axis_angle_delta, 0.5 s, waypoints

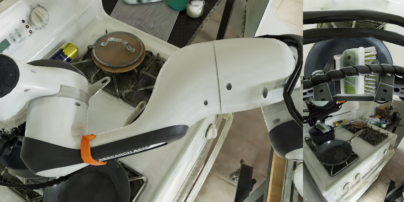R 793 260 153, 36 -11 -93, -3 -99 11, 64. Camera 380 452 785, 20 -51 -84, -93 -36 0

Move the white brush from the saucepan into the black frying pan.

position: 0.1 -0.4 1.9; rotation: -0.32 -0.84 -0.45 2.3; gripper: 2.4
